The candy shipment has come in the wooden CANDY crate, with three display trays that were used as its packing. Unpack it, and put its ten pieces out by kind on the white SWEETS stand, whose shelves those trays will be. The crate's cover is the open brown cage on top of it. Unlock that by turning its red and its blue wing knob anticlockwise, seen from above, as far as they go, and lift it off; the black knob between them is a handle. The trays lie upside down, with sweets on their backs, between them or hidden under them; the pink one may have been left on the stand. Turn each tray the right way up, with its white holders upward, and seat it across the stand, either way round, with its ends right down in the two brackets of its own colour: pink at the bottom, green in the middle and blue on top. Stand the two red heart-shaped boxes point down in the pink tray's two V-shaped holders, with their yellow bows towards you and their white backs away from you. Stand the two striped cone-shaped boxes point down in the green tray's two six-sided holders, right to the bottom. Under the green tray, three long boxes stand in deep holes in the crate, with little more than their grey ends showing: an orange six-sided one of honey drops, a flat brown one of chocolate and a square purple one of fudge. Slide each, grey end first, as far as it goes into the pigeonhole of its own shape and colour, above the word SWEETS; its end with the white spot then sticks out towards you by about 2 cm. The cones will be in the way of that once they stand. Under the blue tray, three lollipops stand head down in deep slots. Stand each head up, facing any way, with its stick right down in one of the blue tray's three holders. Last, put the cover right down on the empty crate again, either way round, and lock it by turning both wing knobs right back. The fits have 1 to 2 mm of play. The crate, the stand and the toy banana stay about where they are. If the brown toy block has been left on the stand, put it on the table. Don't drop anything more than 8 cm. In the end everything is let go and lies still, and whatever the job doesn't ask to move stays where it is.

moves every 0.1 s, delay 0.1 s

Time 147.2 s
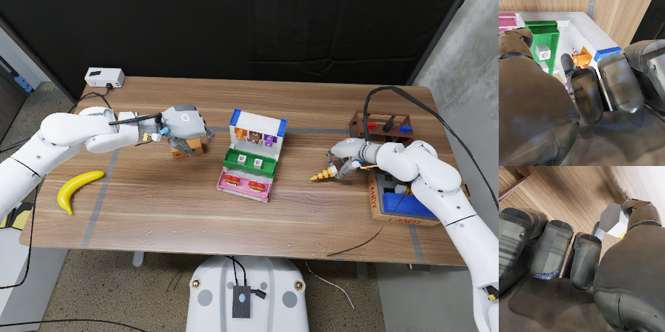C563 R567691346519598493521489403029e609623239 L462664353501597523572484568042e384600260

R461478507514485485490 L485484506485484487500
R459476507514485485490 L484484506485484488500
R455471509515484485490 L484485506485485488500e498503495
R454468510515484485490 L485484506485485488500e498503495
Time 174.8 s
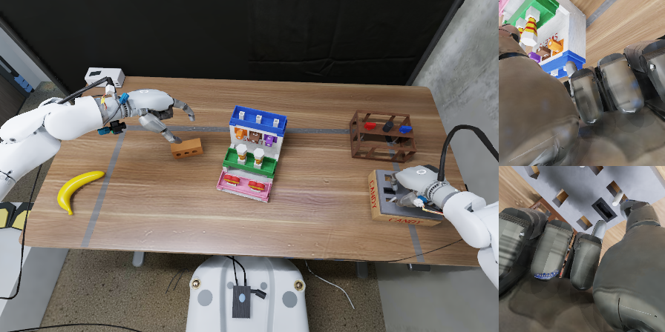C563 R608680319526597498489501401024e615623196 L452652357532594488535500594067e381598256

hold
hold
R501507499
R502514499
R502519498
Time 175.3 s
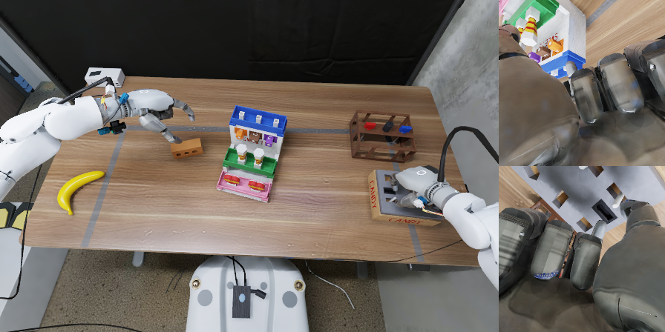C563 R609682319526597498488501401024e614623196 L452652357532594488535500594067e381598256

R502520498
R502515499
R501511500
R500505501500501500492
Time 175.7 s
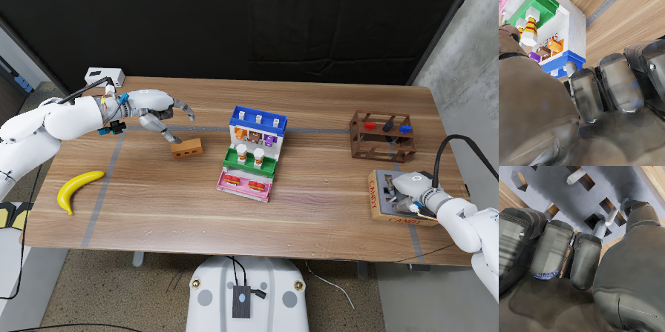C563 R609689318526597497488500401024e614624196 L452652357532594488535500594067e381598256

R500502501500501500492
R500501500500500500483
R499500500500500500485
hold
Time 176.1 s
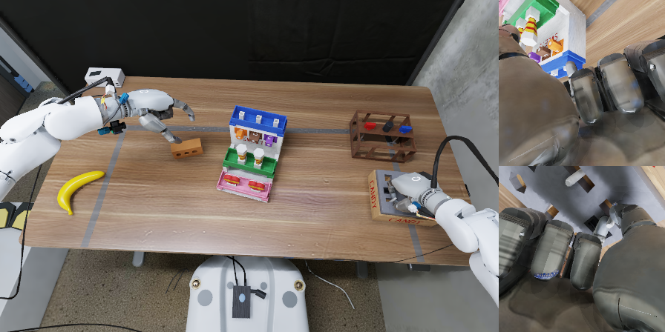C563 R609689319526597498488501401004e614624196 L452652357532594488535500594067e381598256

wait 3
R500490500
R500479500
R500470501
R500467502
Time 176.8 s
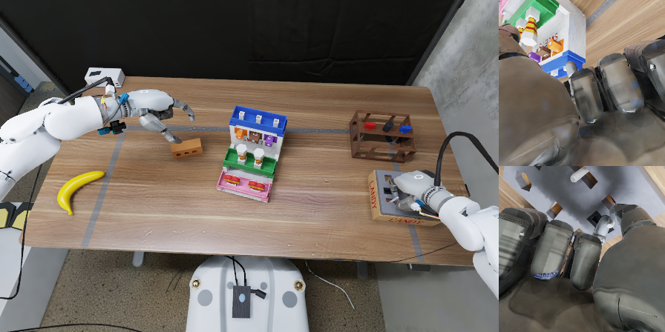C563 R609683318525597497487500401004e614623196 L452652357532594488535500594067e381598256

R500468501
R500467501
R485470505501499507500
R469474508502499514500
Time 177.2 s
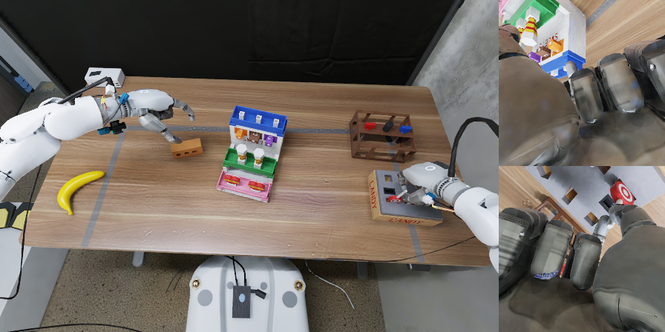C563 R607671318521598496488499401003e615622197 L452652357532594488535500594067e381598256

R457474512503500520500
R450473514502500523500
R449476515502499524500 L521496496499499493500
R450477516503500525500 L543493493498497487500
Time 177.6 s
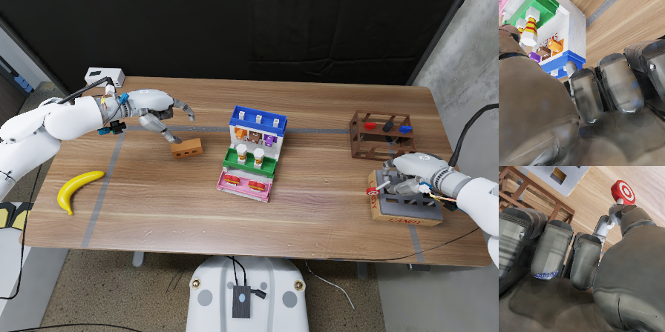C563 R587662323490600498489497401003e613625201 L455650357535593488534499594067e382599256

R454483515503501525500 L558491488496497482493
R455487515502500525500 L563491485495497480493
R459489514502500525500 L566488485496497478493e508525498
R462488514502500525500 L567486484495498477500e511529500
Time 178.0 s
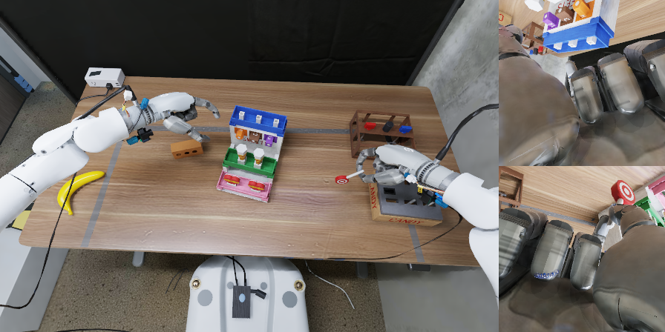C563 R569657328456590501490497401003e608633205 L478644354560579487527495596060e383605255

R466485513502500526500 L566488484494497475494
R469482513502501526500 L564489484493497475495
R475479513502501525500 L559482487494497475494
R478478513502500525500 L555480489495497475500
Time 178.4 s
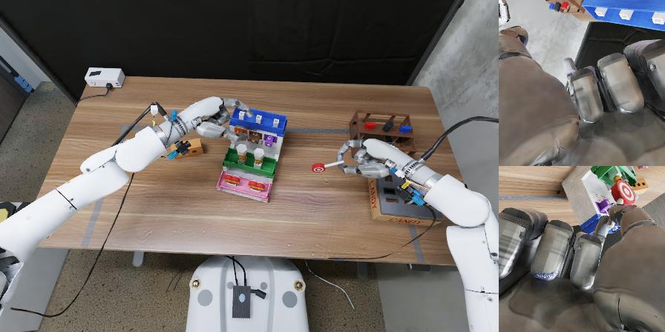C563 R555650332427568503492496400003e600642208 L501636349584553486519494598050e389616256

R484476513502500526500 L550481490495497474493
R488475513501501526500 L547481489494497474495
R494474512501501525500 L540484492493496474494
R498474512502500525500 L535484493494496474495
